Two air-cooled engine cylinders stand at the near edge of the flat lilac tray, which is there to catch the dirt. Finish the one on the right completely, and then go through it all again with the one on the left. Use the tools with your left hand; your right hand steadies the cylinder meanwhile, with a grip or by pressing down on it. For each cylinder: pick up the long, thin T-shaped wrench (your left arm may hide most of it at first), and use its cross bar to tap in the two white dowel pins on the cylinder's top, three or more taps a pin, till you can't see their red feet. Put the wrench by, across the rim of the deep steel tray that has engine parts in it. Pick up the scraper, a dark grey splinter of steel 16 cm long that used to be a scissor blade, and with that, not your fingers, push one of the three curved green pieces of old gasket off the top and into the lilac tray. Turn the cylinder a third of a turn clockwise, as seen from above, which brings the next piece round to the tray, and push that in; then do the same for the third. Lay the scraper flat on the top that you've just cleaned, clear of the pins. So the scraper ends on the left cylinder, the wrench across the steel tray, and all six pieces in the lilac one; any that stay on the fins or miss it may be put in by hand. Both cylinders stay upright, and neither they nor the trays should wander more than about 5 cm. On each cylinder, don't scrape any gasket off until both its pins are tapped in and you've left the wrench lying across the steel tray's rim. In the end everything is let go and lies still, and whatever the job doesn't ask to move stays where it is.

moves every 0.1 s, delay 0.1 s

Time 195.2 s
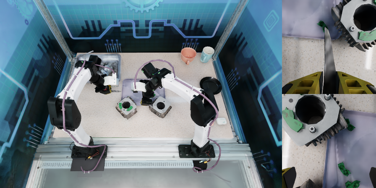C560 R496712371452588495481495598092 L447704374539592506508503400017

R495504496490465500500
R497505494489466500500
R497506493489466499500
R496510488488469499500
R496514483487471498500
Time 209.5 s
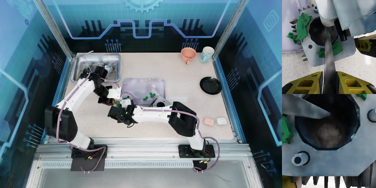C560 R478730344487587548598502522073 L454710358539592498489503401017

hold
L501501502
L501502503501500502490
L503505506501500503490
L503505508502499504490
L501505508502498504490
L499503509502497504490
L497502510501497504490
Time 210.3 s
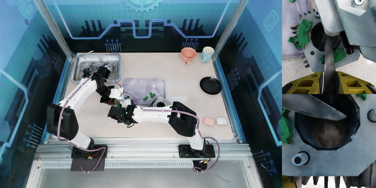C560 R478730344487587548598502522073 L456711360539592498486504401017

L497502511501497504490
L497502510500497504490
L497502508500497504490
L496502506500497504490
L495502503500497504490
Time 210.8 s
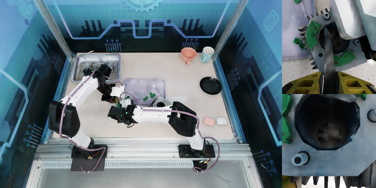C560 R478730344487587548598502522073 L458711363539592498486504401017

L494502502500496504490
L494502502500496504490
L494502502500497504490
L494502502500497504490
L495501501500497504490
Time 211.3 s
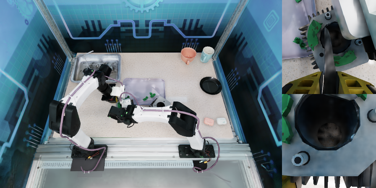C560 R478730344487587548598502522073 L457712363538593499487504401017

L496501501500498503490
L498500500
hold
hold
hold
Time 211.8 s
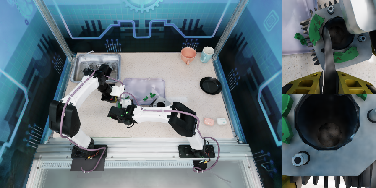C560 R478730344487587548598502522073 L456712363535594500489504401017

hold
R507512494496499496490 L501500500
R514524487492499492490 L501500501
R518531483489499489490 L501500502
R518530483489499489490 L502501504
R518530484489499489490 L503501506
R518530484490499490490 L501501508
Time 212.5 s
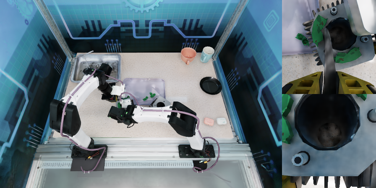C560 R478730344487587548598502522073 L457712364535594499489503401017

R518530484490499490490 L500501510
R518530484490499490490 L499501514501500498490
R518530484489499489490 L499502516502500497490
R518529484490499490490 L503503522502500494490
R518529484490499490490 L506505529502500491490
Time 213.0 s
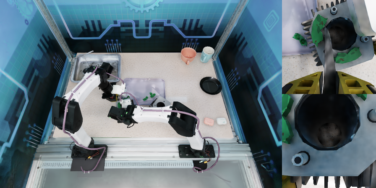C560 R478730344487587548598502522073 L457712365534594494488498401017

R518529484490498490490 L510505537503500491490
R518529484490498490490 L514506546506499491490
R513521489493498492490 L514501547509499493490
R509514492495498494490 L509498535508499495490
R506509495497499496490 L504493517504499497490
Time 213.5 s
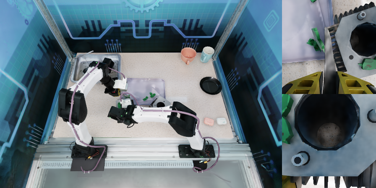C560 R478731344487587549598502521073 L460714377540592496488501401017

R504506497498499497490 L502492509502499498490
R502503498499499498490 L501494506
R501500500500499499490 L500497503
R499498501501499500490 L500499500
L499498498498499501490
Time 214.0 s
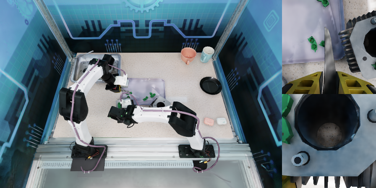C560 R478731344487587549598502521073 L462710380541591500488506401017

L498496497497499502490
L497494497497499502490
L497495497497499502490
L497499495497499502490
L497502494496500502490
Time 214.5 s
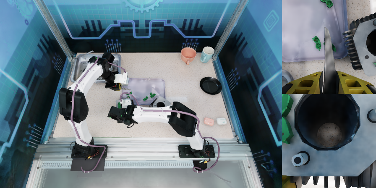C560 R478731344487587549598502521073 L461707382540592502489507401017

L497503494496500502490
L498503494496500501490
L498503494497500501490
L499503494497500501490
L499503495
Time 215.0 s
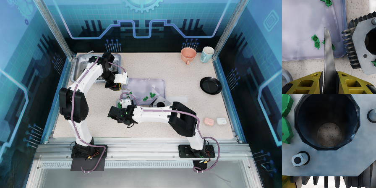C560 R478730344487586549598502522073 L461707381539592501489506401017

L499503496
L499503497
L499502498
L499502499
L500502499
L500502499
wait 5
R500499500500500500521 L491497496500498500490
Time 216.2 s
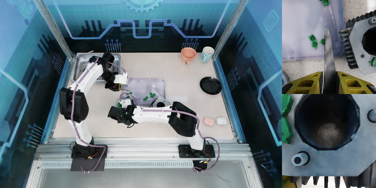C560 R478730344487586549597502522073 L461708380539592499489503401017

R499499500500500500521 L482493493500495500490
R499499500500500501518 L475488491500493500490
R489499499499500506500 L470480490503491499490
R490495495499500506500 L477476493505493499490
R492491491499500506500 L486478495505496499490
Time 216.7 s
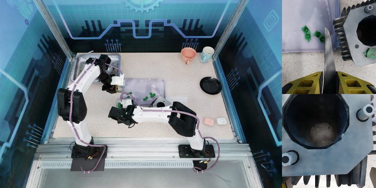C560 R481730344492586550598496522092 L454709377538593498496500400017

R495478486499500506500 L495483498504499499490
R497466479499500506500 L496487499503499499490
R498452477498498506500 L496488499503499499490
R497443479499498507500 L497488500504499499490
R493449486499499509500 L497488500504499499490
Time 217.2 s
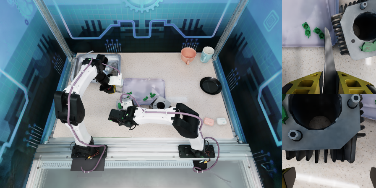C560 R484723339494587549597493525092 L453707376538593499497500400017

R495462492499491509500 L498489500503499499490
R500475495498484508500 L499493500
R503483497497477508500 L500498501
R498487499496473510500
R492488505496471512500 L501500502
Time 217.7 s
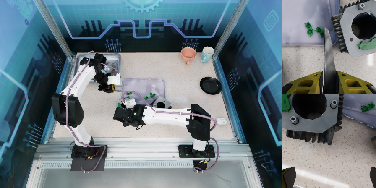C560 R493716337489588546591490541092 L452704376538592502498503400017

R486488507497469514500 L501500502
R483487508497467514500 L501500502
R481485509497466515500 L501500502
R479483511497466516500 L501500502
R479483512498466516500 L500499502
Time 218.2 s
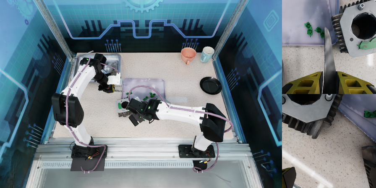C560 R500717342478591535573492568092 L452704376538592502498503400017

R478482512498465516500 L501500502
R478482513499464516500
R477481514499464517500
R477480514500464517500
R475480515500463517500
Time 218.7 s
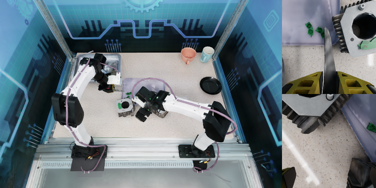C560 R504718349468593519547498588092 L452704376538592502498503400017

R473480517500463517500
R472481519500463516500
R474485518499464514500
R477488516498464513500
R478489515498464513500
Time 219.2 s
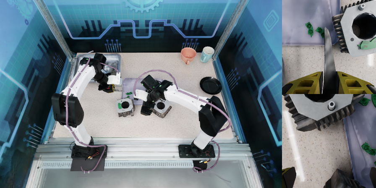C560 R502717358460592504512501599092 L452704376538592502498503400017

R476493513498466513500
R474497510497469513500
R471501504497477513500
R471501499497485513500
R472499497498491513500
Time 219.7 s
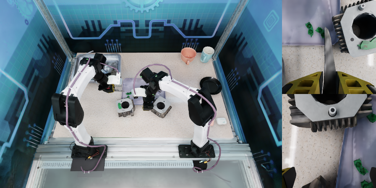C560 R500721362461591489482504598092 L452704376538592502498503400017

R472497499498495513500
R473497500498496513500
R471499500498497513500
R470500500498497513500
R469501499498497513500
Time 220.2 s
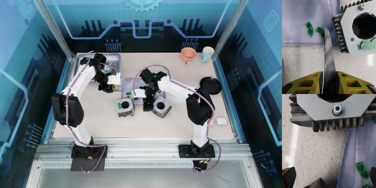C560 R500722362461592488481505598092 L452704376538592502498503400017

R468502499499497513500
R469500499499497513500
R471498500499497513500
R473496501498498513500
R474496501498498513500
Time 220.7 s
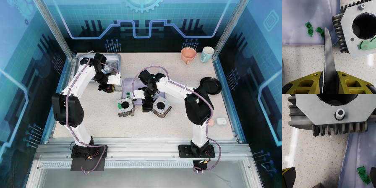C560 R498724361461591488480504598092 L452704376538592502498503400017

R474495501498498513500
R474495501498498513500
R476495500499498512500
R479493500499499510500
R484493500499499508500
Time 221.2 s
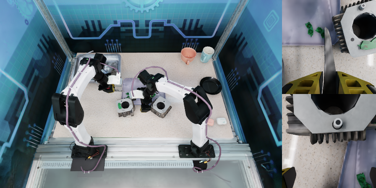C560 R494724362456589487478504598092 L452704376538592502498503400017

R490495500499500506500
R495496501499500503500
R498497501
hold
R501499501
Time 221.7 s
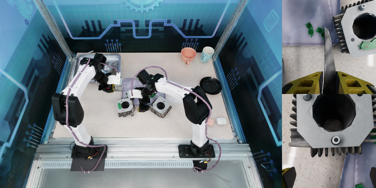C560 R491723361452586485477504597092 L452704376538592502498503400017

R501499502
R501498502
R501498502
R501499501
R502500500
R502501500
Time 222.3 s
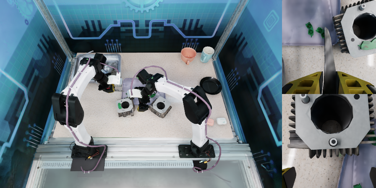C560 R490723362451586486477503597092 L452704376538592502498503400017

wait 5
R500503501501499500500
R497505503501497500500
R494508503501497500500
R492511503501496500500
R491511500501496500500
R490510499502496501500
R491505498502497501500
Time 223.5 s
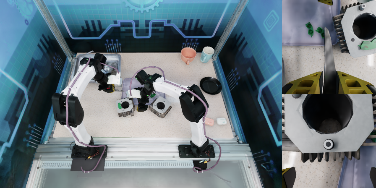C560 R489727363453587484477506597092 L452704376538592502498503400017

R490504498503497502500
R489505499503497502500
R489507499503498502500
R491507499503498502500
R491506500503498502500
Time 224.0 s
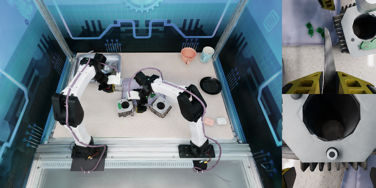C560 R487729362453587483475506597092 L452704376538592502498503400017

R492508500502499501500
R493508499
R494506499
R494503499
R495501500503499502500
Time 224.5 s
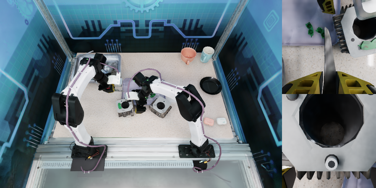C560 R487730362453587482475506597092 L452704376538592502498503400017

R495502500503499502500
R495502500
R497502499
R500503498
R502502498
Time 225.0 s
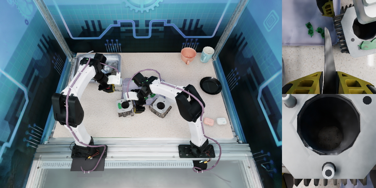C560 R485730362452586484474503596092 L452704376538592502498503400017

hold
R500498500
R500497501
R500497500
R500497500
R500497500
R500497500
R500497500
R500497500
R500497500
R500497500
R500497500
R500497500
R500498500
R500498500
R500498500
R500498500500500500460 L493500498500497500490
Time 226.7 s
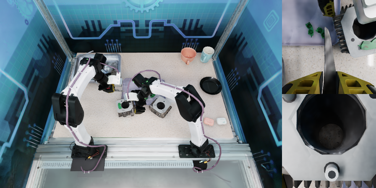C560 R485731362452586484474503596092 L452704376538592502498503400017

R500498500500500500460 L487500495500493500490
R496494502500501502472 L481500493500490500490
R492489505501502504482 L477499490500488500490
R489483506502505507482 L483495491502491500490
R486478507503508509482 L491493494503495500490
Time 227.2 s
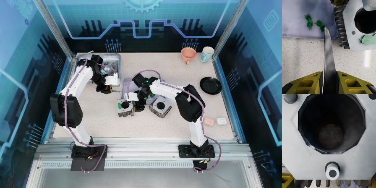C560 R485731361452586484474504597065 L447706375538592504508501400017

R483472509504513512490 L496494495503498500490
R480465511505518515490 L497497495
R480465511505523515490 L496497495
R481464512506526515490 L496497494
R481463513506528516490 L497496495
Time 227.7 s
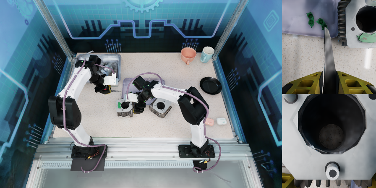C560 R486731358450587493493504600065 L446705374538592505509502400017

R481462515507529516490 L497497498
R480462516507530516490 L498499499
R479461518508531516490 L498501500
R479461519508531516490
R479461520509532517490
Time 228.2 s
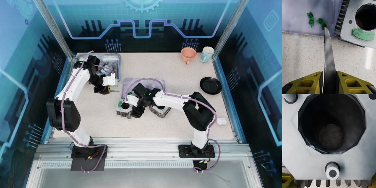C560 R486731354451587508524504597065 L446704373538592507509504401017

R480461521509533517490
R480461522510534517490
R480461522510534516490
R481462523510535516490
R482462524510535516490
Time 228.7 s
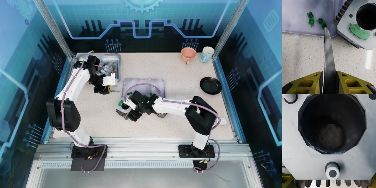C560 R486731350456587521550505587065 L446704373538592507509504401017

R484463524510536515490
R485464524511536514490
R485465524511536513490
R485466525511536512490
R484467525511536512490
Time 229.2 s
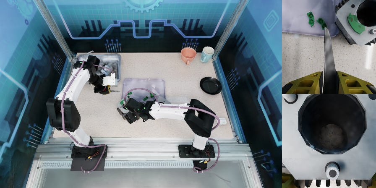C560 R486730346466588534577505564065 L446704373538592507509504401017

R481469527512536511490
R480470527513536510490
R482472528513536509490
R485473528514536508490
R489475528514535507490
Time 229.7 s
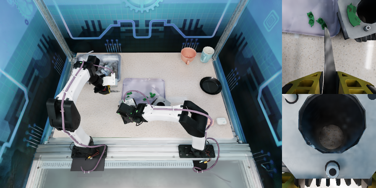C560 R483730343479588542593506536065 L446704373538592507509504401017

R492476528515535505490
R494477528515534503490
R496478527515534501490
R499479527515532500490
R501480527515530499490
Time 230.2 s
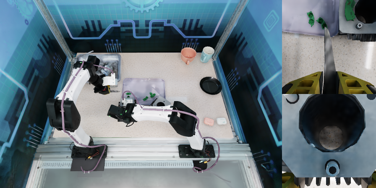C560 R478729343492589545600507503065 L446704373538592507510504401017

R503480526516526497490
R504481526516522496490
R506486524515518495490
R508490521513514494490
R509495518511510493490
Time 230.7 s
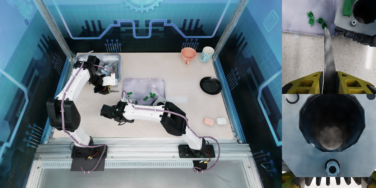C560 R475729343500589545598508483065 L446704373538592507510504401017

R510499516509507491490
R507510506505504489490
R504522497501503487490
R504525495500502487490
R503515500503502491490 L504501495500503500490
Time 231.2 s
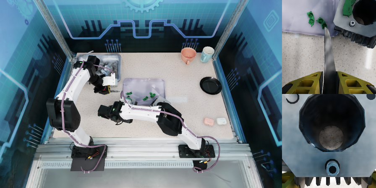C560 R473729343506588546597505477065 L446704373538592507510504401017

R502504504504501495490 L508501489499505500490
R503504504504501496490 L514501479499510500490
R503504504503501495490 L518501470500514500490
R503504504503501495490 L522499465500517500490
R503504504503501495490 L520496468501516499490
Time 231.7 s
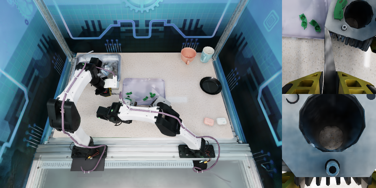C560 R473730343507588547597504477065 L449706368538592502501502400017

R503504504503501495490 L515496474501513499490
R503504504503501495490 L511502477500510499490
R503504504503501496490 L510505479499508499490
R504504504503501496490 L509505482500506499490
R504504504503500497490 L509504487501505499490
